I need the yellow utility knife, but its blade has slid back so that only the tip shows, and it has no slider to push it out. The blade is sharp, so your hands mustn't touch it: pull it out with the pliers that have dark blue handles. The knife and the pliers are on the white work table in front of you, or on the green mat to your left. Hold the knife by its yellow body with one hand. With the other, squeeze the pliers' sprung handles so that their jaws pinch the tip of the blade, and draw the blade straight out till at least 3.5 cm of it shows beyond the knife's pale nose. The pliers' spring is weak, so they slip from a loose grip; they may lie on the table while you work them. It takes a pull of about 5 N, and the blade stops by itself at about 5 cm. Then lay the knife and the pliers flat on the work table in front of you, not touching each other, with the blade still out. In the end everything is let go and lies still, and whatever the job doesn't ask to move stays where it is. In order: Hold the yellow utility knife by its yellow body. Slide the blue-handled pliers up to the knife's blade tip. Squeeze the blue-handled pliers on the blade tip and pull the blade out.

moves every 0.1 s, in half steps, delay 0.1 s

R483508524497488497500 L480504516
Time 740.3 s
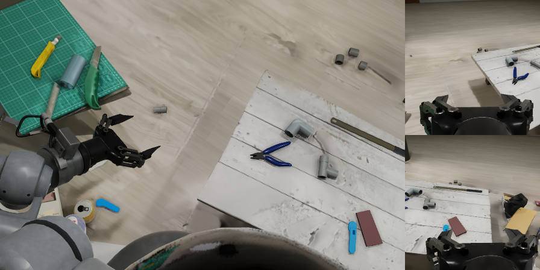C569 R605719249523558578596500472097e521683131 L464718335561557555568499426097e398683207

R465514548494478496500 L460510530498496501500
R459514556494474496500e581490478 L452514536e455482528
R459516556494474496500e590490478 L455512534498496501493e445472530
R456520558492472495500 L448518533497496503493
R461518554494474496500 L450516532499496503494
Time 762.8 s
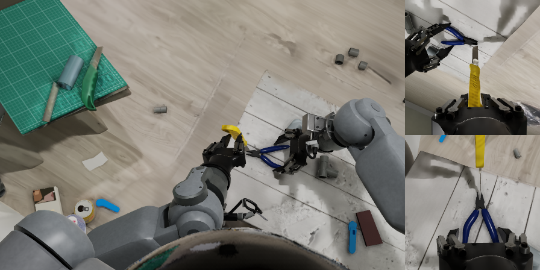C569 R542763333458590504510500600073e602667245 L516724337530561573407534510022e414709250

R513428478500506500500 L475460490476500483490
R526420473505510502500 L480460499479498478490
R532436466508512503500 L496482500481498479490
R535458457503512503500 L501498497482498486490
R535462457503514503500 L503502497482498486490
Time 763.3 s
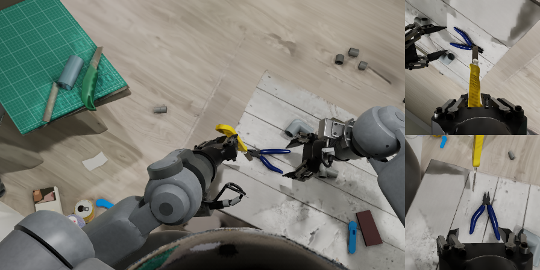C569 R549749324457590509518499598073e611663233 L513720334540570559413549502022e413709248

R538462453506516504500 L506506498481498484490
R539464451506514504500 L504510499482498486490e485494510
R540464453505514502500 L503514497482500486490e475492518
R540464453505516502500 L502514499482500486490
R538466453506516504500 L499516498482498486490
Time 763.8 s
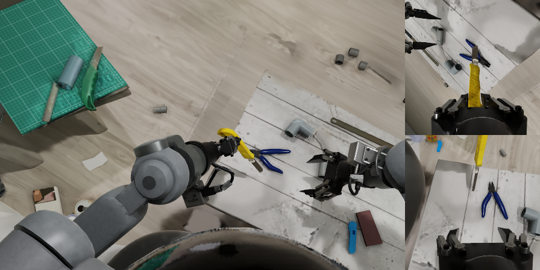C569 R557742314457588517530496595073e618660216 L515723332550573547420560493022e412709249

R540466453506516504500 L501518497480498486490e480492510
R542464452505516502500 L503522497478498487490e474490516
R540464455505514502500 L501520502482500487490
R524478474504508500500 L503522497474498488490
R508490493 L503530492467498491490
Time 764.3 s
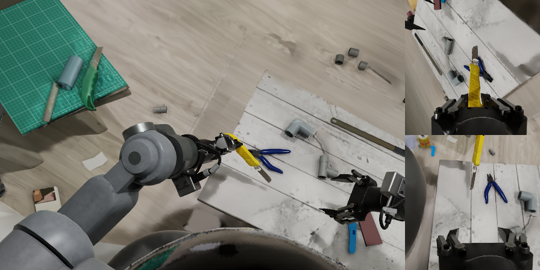C569 R567734301458586527543493590073e622656196 L517729329560574530429567478022e410707252

R496494501 L506528498464498496490e498500561
R499496503 L503530497462498502490e488492582
R500496504 L504528499466498507490
R500496504 L507528495464498507490
R499496503 L509524495462498508490e503486587
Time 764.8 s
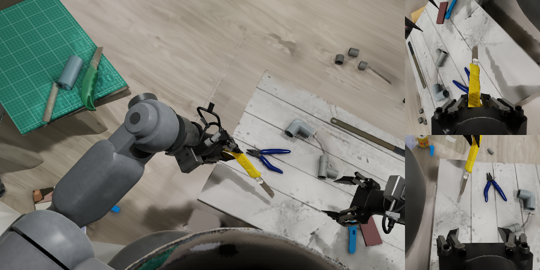C569 R567734301458586527543493590073e622655194 L519736326559580504429554456022e411707267

L506526498463498510490e488472597
L499532498466500513490
L504532494464500512490
L504532494463500510490e492456591
L502536499464500512490e496456585
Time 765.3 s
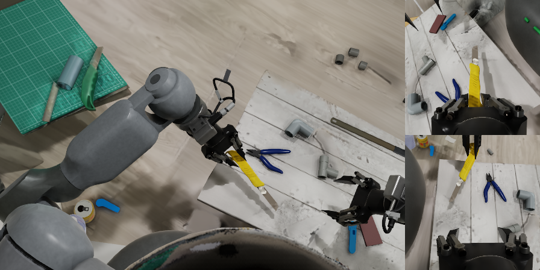C569 R567734301458586527543492590073e622655194 L521742323553581475425531441022e412701288

L501542497464500514490
L503544497464500512490
L502546495471498509490e516476547
L496546501482498509490e509480535
Re504488505 L496538501488500507490
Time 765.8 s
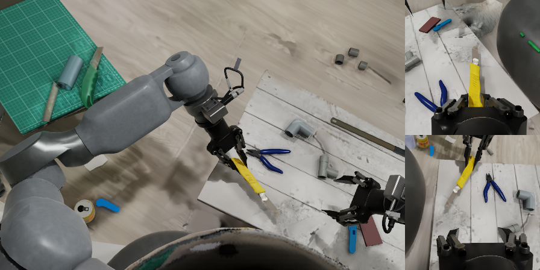C569 R567734301458586527543492590073e622655194 L521753321546576454424507436022e414694302

Re504486505 L501530502491500504490
R502506495 L502522499492500501490e502484523
R499504498 L502518499492500501490e496474529
L495516504
L500514500
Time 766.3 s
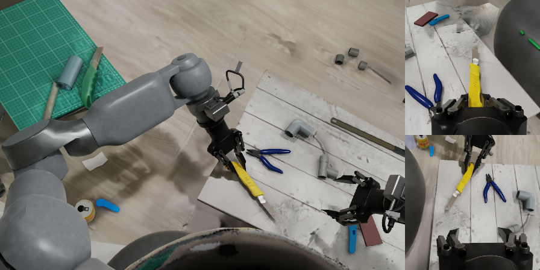C569 R567734301458586527543492590073e622654195 L522759321545573448423501436022e416690308

L503510501e494480519
L502510499e491472527
L495508504
L498508501
L501506502
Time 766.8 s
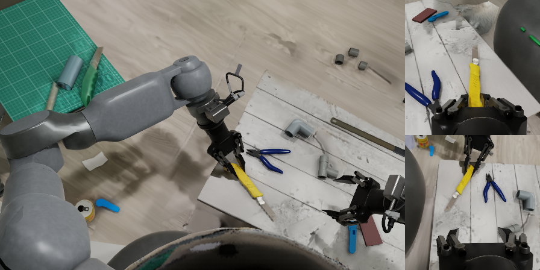C569 R567734302458586527543492590073e623653195 L521761321544573448423501436022e415687311

Re503488503 L503504501e496480519
Re503488503 Le496480519
R503502497 L496502501
hold
hold
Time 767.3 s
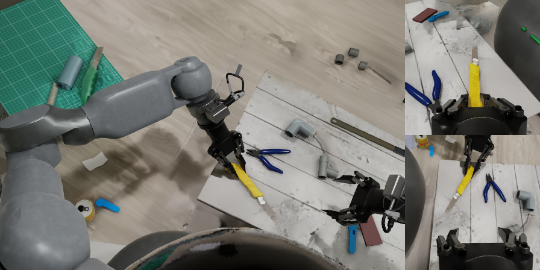C569 R567734302458586527543492590073e623652195 L522761321545573448424501436022e414685313

hold
hold
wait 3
L498500501498500501523
L498500501498500501523
L500500500500498500519
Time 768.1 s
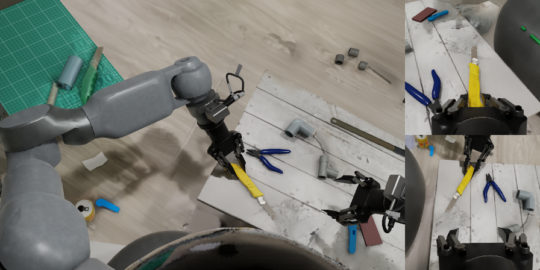C569 R567734302458586527543492590073e623652195 L521762321544573448423501436039e414685313

L504498500500500500506
hold
hold
hold
L498466501
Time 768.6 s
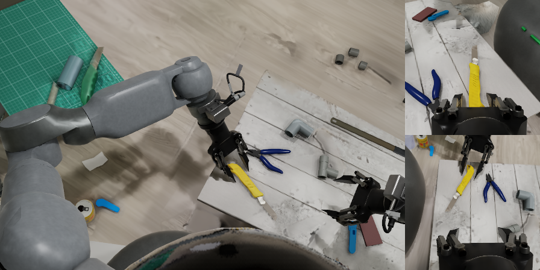C569 R567734302458586527543492590073e623652195 L522761321544573448423501436044e414684313

L500432500
L504414505
L504414500e478452528
L504416499e477446530
L500420500
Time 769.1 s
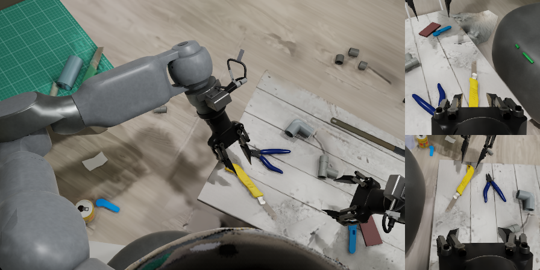C569 R567734302458586527543492590073e623652195 L522744322545573448424500435044e411678316

L500454496
L502484499
hold
hold
hold
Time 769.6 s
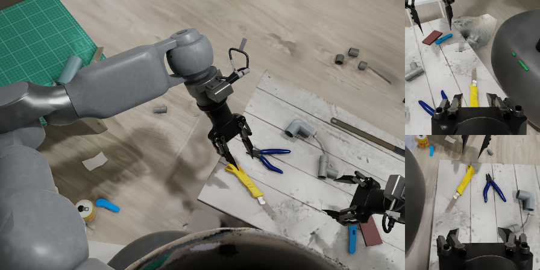C569 R567734302458586527543492590073e623652195 L522736322544573448424501436044e409674319

hold
hold
hold
hold
hold
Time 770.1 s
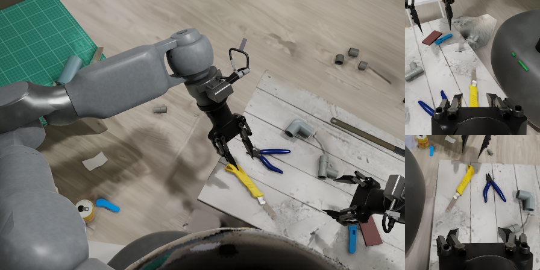C569 R567734302458586527543492590073e623652195 L522736321544573448424501436044e409674319

hold
hold
hold
hold
hold
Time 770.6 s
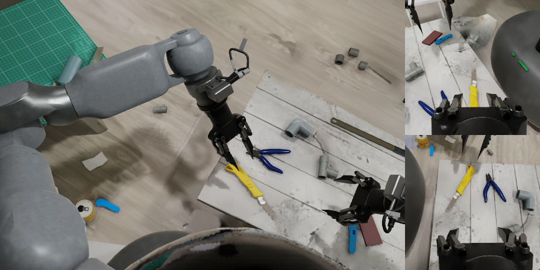C569 R567734302458586527543492590073e623652195 L522736321544573448424501436044e409674319

done
